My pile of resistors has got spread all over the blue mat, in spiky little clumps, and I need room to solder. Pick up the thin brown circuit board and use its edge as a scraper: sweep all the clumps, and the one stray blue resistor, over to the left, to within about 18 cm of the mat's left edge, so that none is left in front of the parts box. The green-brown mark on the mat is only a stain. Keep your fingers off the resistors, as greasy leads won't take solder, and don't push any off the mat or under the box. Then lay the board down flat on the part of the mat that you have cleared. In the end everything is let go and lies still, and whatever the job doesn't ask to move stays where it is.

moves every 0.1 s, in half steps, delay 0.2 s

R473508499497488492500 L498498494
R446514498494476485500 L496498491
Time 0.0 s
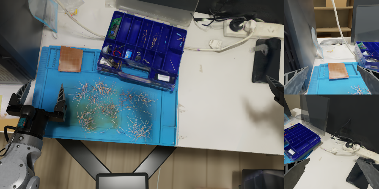C575 R592653308466558574591501541082e607618183 L445682307512525596599500488083e416657170

R426516497493468483500 L490494478
R425516495492466484500 L486492468
R425518495490466482500 L483490461
R426518497492468481500 L484490458
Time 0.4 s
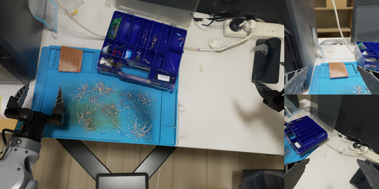C575 R582656307460565565582494557082e610616188 L444681303512525596599500488083e416653166

R423516497493468483500 L484490458
R425516495493466483500 L482492459
R425518495493466483500 L483492461
R425518495493468483500 L483494461
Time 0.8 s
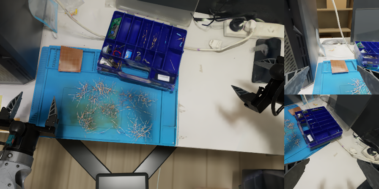C575 R568660306456574552566487574082e613614197 L440679296512525596599500487083e416644159

R423518494492468481500 L488496472
R422516495492466481500 L489498481
R423516497493466483500 L496496491
R425516495492466484500 L498500497e515502494
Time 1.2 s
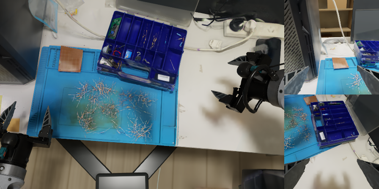C575 R555663306457582538547485587082e615612211 L438678290512525596599500488083e418637155

R425516495492466484500 Le518506495
R427516499493468483500
R430516499493468483500
R428516498493468483500
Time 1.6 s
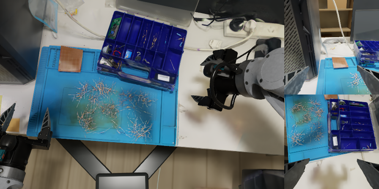C575 R540667304460589524525485596082e614610228 L438677289512525596599500488083e420637154

R430516499493468483500
R430516499493468483500
R428516500494468480500 Le517506496
R428514500494468480500 Le518508495
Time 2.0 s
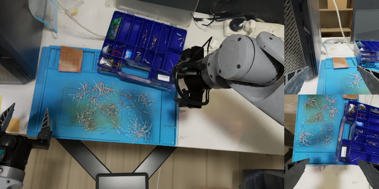C575 R527671303467594511502489599082e608608247 L438677290512525596599500488083e420637154

R455508501496480491500
R461506502497482492500
R461510502497482488500e454474550
R455508501497480488500e447470553
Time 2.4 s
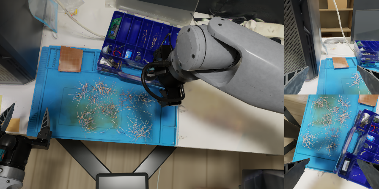C575 R517673303475597502485494599082e599605261 L438677290512525596599500488083e422638153

R473502503498488494500
R479502502499490496500 Le518506495
R481504501498490494500 Le519508497
R479504502498490494500
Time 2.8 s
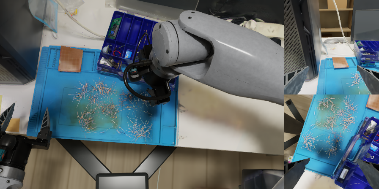C575 R511674303481598498475497597082e592601269 L438678289512525596599500487083e422638153

R481504503499492496500
R485502503499494496500
R488502503e481480511
R491502504501496497500e482480510
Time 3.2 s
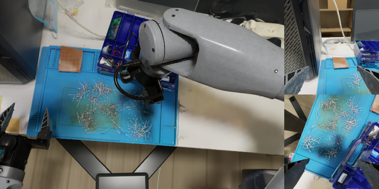C575 R507675302484599495469499595082e587600272 L438677290512525596599500488083e424639153

R492500506501494497500
R488500503501494497500 Le517506496
R492500503 Le519506497
R497500502
